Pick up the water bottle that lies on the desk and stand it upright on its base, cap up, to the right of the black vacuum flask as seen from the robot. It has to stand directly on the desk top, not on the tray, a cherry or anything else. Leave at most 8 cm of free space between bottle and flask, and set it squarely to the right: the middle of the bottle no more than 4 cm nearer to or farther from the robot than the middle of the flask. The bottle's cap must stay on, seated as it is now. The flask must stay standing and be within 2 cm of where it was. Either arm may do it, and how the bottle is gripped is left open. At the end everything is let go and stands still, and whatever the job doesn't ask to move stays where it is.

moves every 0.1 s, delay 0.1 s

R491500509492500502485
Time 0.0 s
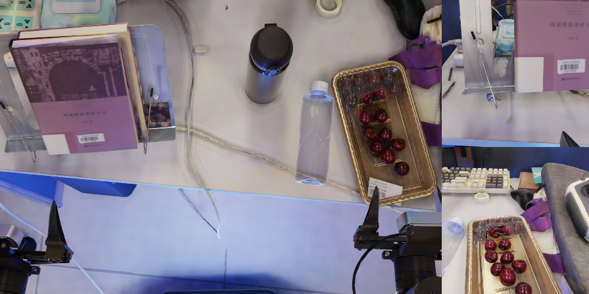C579 R571725276502521598600495499088 L425728272507524597600498493088

R481500518483501503485
R478492523483502505492
R481490524484503506500
R481496522482503506500
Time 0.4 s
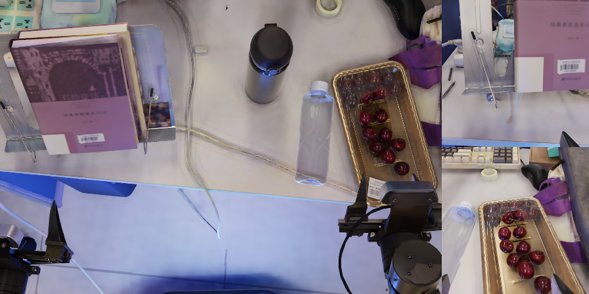C579 R564726282501543590600497500074 L425728272507524597600498493088

R480502519480502505500
R482505516479502505500
R482506515478502506500
R481507514478501506500
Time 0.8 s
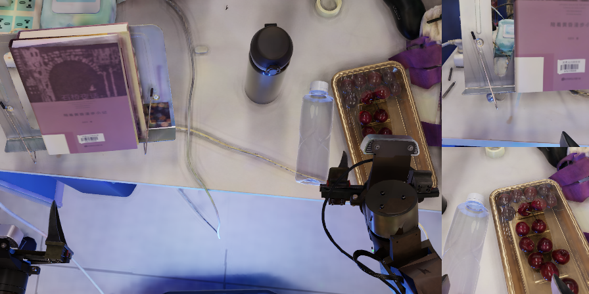C579 R557726291501566575600502497074 L425728272507524597600498493088

R482508512478501506500
R483509510478501506500
R485510509478501506500
R491507503485501504500
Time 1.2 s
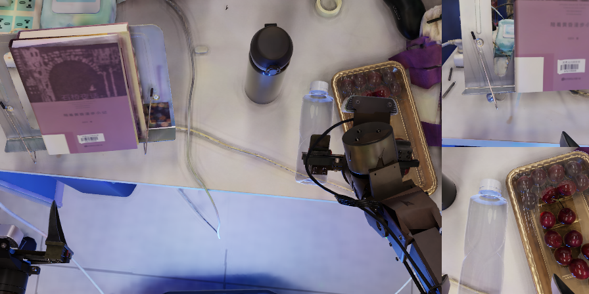C579 R550729297496584554600508495074 L425728272507524597600498493088

R493506501487501503500
R492505503486501503500
R492506504486501504500
R495504500491500503500
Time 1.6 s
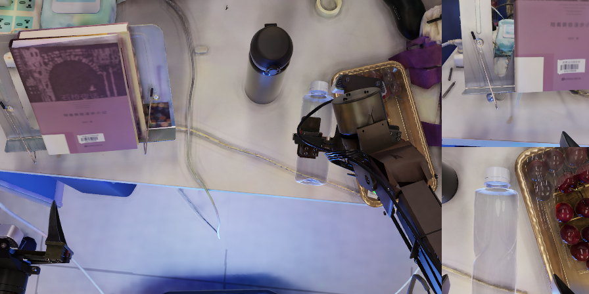C579 R546732300493592538599511492074 L425728272507524597600498493088

R496504499492500502500
R496503501492500502500
R496504501491500502500
R496504500491500503500
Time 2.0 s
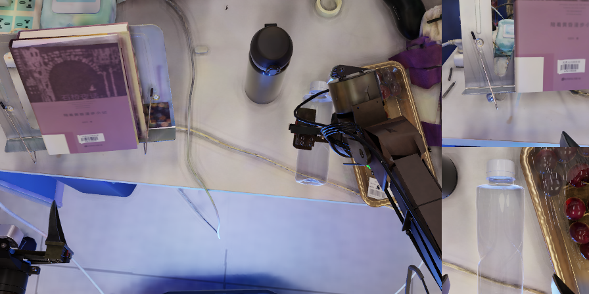C579 R545734301491596528599512490074 L425728272507524597600498493088

R495504500491500503500
R496503499493500502500
R498501498496500501500
R500499497
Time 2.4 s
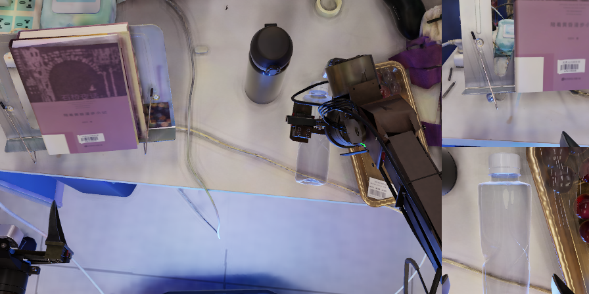C579 R543735302489597520599513489074 L425728272507524597600498493088

R500498498
R500499498
R500499498
R500499498
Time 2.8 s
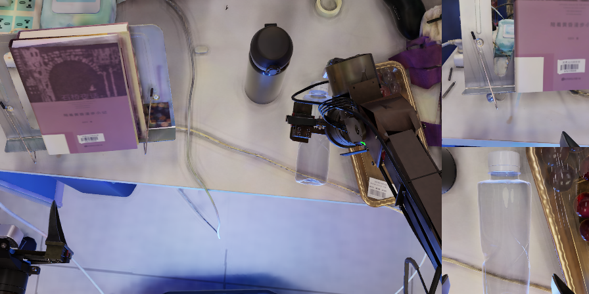C579 R543735302489598519598513489074 L425728272507524597600498493088

hold
hold
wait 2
R498510503492499501500
R496521505484499502500
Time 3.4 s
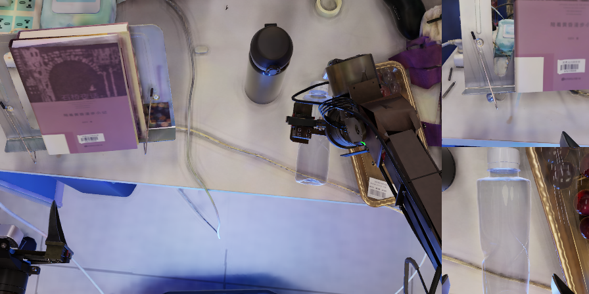C579 R543735302488598517598514489074 L425728272507524597600498493088

R495531502479498503500
R495533497477496503500
R495529497485497502500
R496527495493498501500
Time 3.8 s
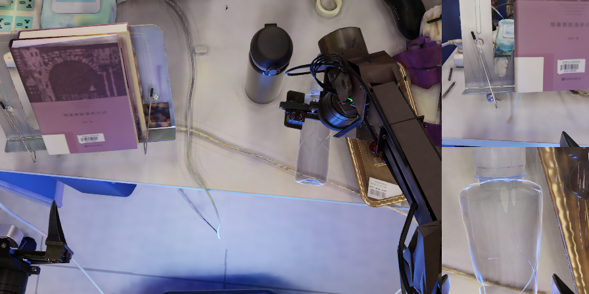C579 R541746304486599494598513486074 L425728272507524597600498493088

R497521497
R496519498
R497511499500499500470
R497505499500499500470
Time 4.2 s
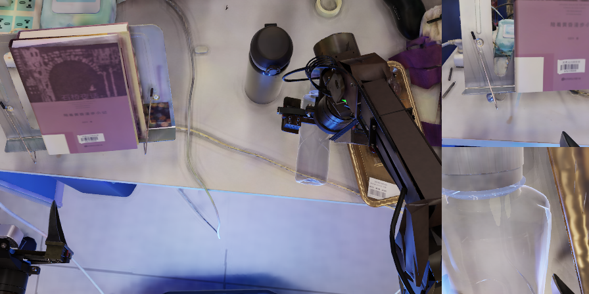C579 R541753303485598490598513487068 L425728272507524597600498493088

R499503499499499500483
R499503498499499500490
R499503498499499500490
R499503499500500500491
R499492499503499500490
R500482501507498499490
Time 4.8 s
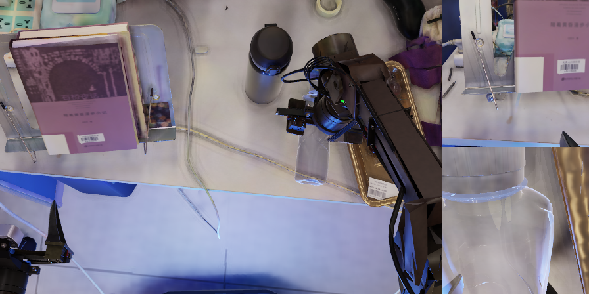C579 R541754303485598490598513487054 L425728272507524597600498493088

R501474503514496497490
R502469507520495497490
R503470511523495497490
R504473514523495497490
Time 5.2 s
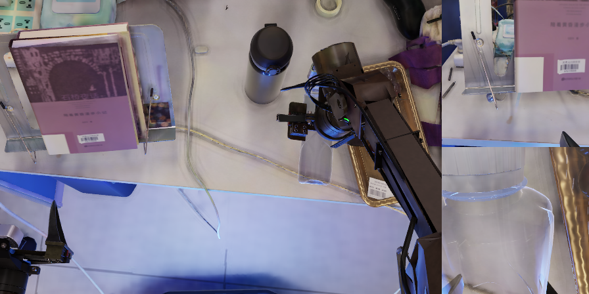C579 R541747303488599506599512493054 L425728272507524597600498493088

R504475516524495497490
R503475518525494498490
R502476520525494499490
R502476521526495499490
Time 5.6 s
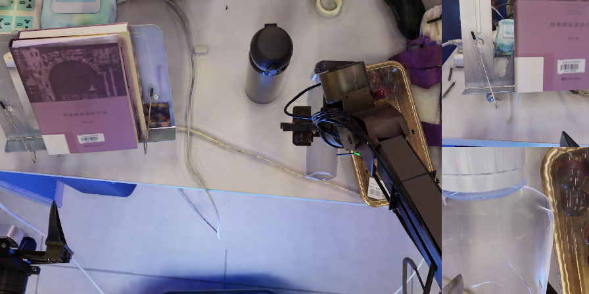C579 R542740306489595529599510503054 L425728272507524597600498493088

R501477523527495499490
R500477524527495500490
R499477525528495501490
R499476526528496501490
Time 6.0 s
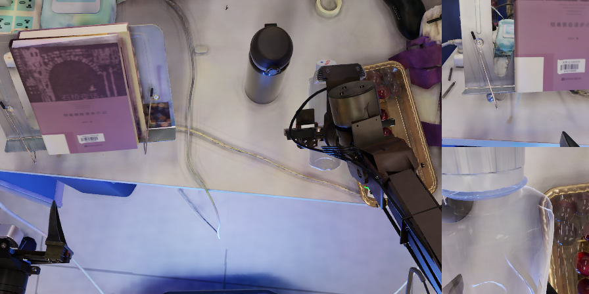C579 R543737309486584552599508513054 L425728272507524597600498493088

R498476526529496502490
R497476527530496502490
R497476526530496503490
R496474526530495504490
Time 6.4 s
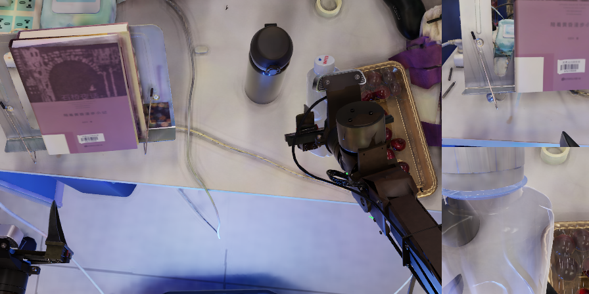C579 R542736313481568571598505521054 L425728272507524597600498493088

R495475525530495505490
R494477522530495505490
R493477520530495506490
R494476518530495506490
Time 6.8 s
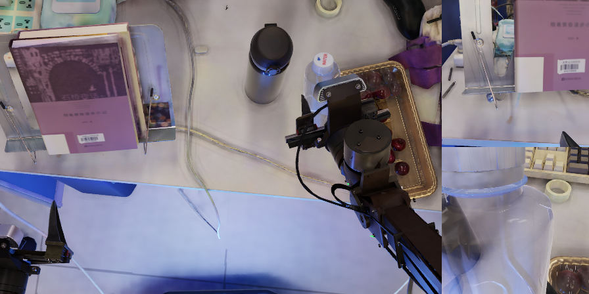C579 R541736318473546585596503529054 L425728272507524597600498493088

R496477513523497505490
R498481509519498505490
R498485508519497505490
R498486508520497505490
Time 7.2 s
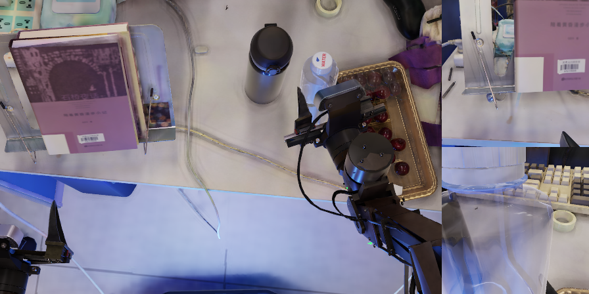C579 R539736322467526591594502534054 L425728272507524597600498493088

R499486505514498503490
R500486502509500502490
R500487502506500501490
R501487502506501501490
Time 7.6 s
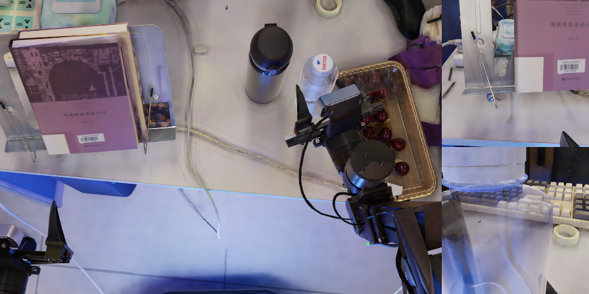C579 R539736323464516592593502536054 L425728272507524597600498493088

R501487502505501501490
R502487503505501501490
R502488503505501501490
R500488502505500501490
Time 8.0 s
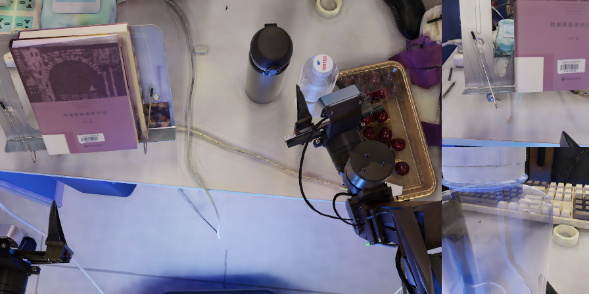C579 R539736323464515592593502536054 L425728272507524597600498493088

R500490502504500500490
R500494501
R500496501
R500497501
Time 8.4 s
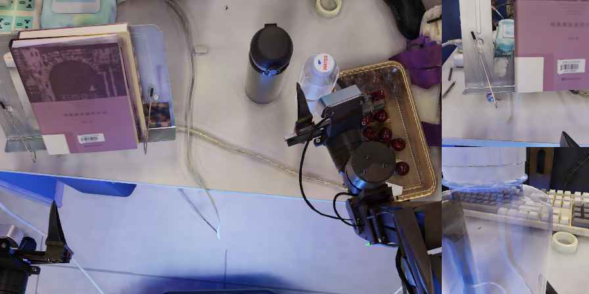C579 R539734323464512593593501536054 L425728272507524597600498493088

hold
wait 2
R501502500
R500506500
R500508500
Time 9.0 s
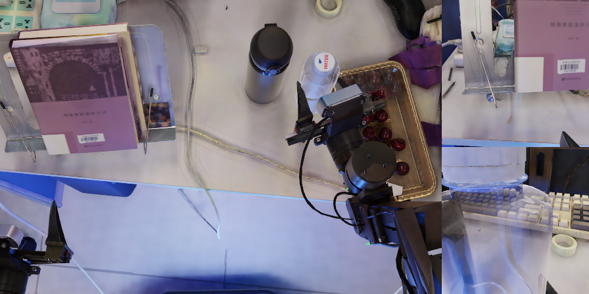C579 R539733323464511593593500536054 L425728272507524597600498493088

R500510500
R500509499
R500509500
R500506500499500500524
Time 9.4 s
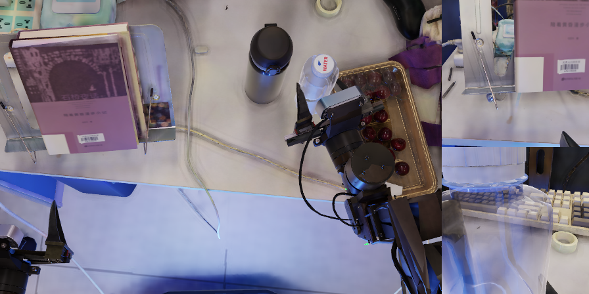C579 R539735323464511593593500536054 L425728272507524597600498493088

R500504499499500500524
R500507498498500500516
R500517497494500499500
R500520497493500499500
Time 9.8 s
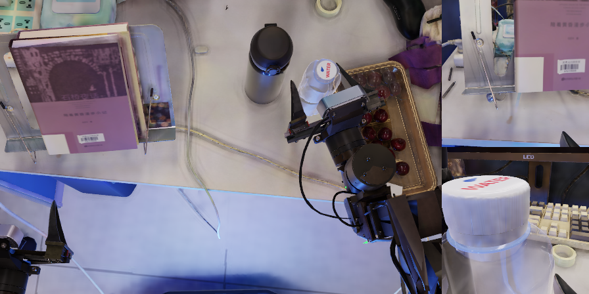C579 R539731324464504593593500536077 L425728272507524597600498493088

R501521496492500499500
R500517497493500499500
R503508489496500499500
R507502481
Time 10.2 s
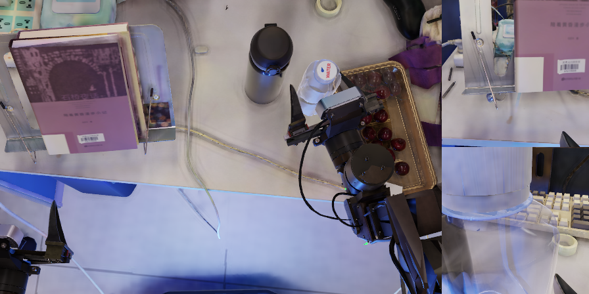C579 R539736323464510593593500536077 L425728272507524597600498493088

R509493475497500499500
R509487476497500499500
R506491480496499499500
R507490476491499497500
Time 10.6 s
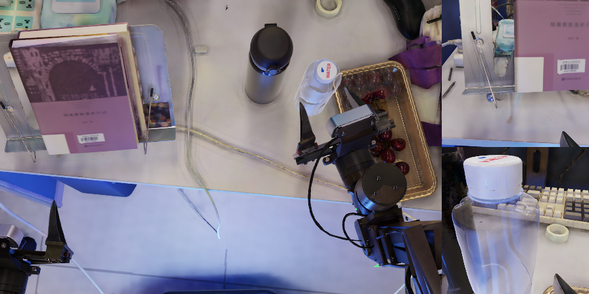C579 R542732314465513593594501535077 L425728272507524597600498493088

R510483469488499496500
R507490479491499497500
R502508490493499498500
R499511496496499499500
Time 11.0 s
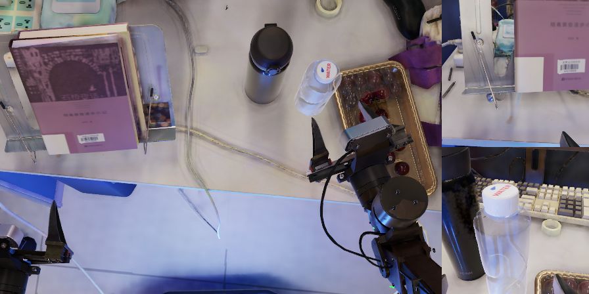C579 R546726306465521591594501535077 L425728272507524597600498493088

R499503499
hold
hold
hold
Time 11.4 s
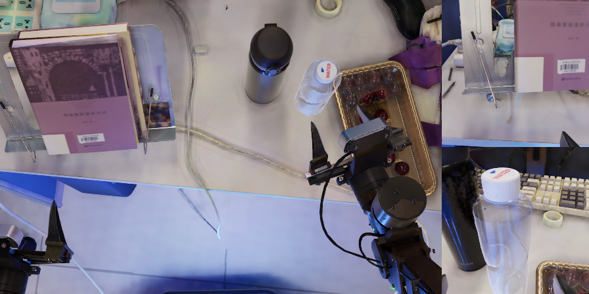C579 R546727306465524591593501536077 L425728272507524597600498493088

hold
hold
hold
hold
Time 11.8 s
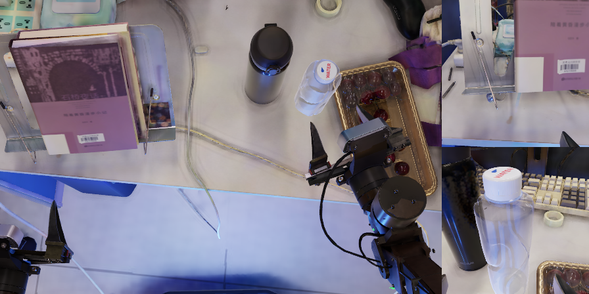C579 R545727306465524591593501536077 L425728272507524597600498493088

hold
hold
hold
hold
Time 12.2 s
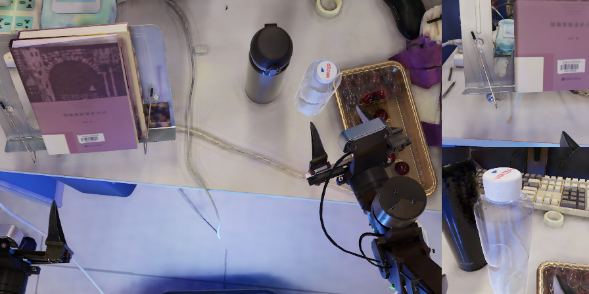C579 R545727306465524591593501536077 L425728272507524597600498493088

hold
hold
hold
hold
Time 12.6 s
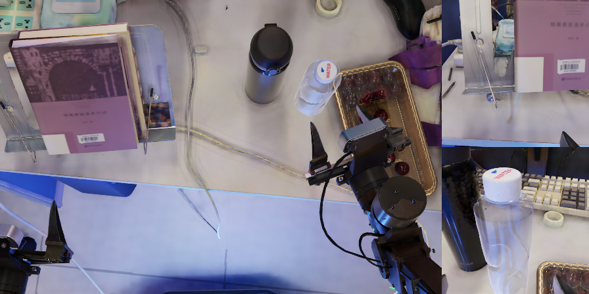C579 R545727306465524591593501536077 L425728272507524597600498493088

done
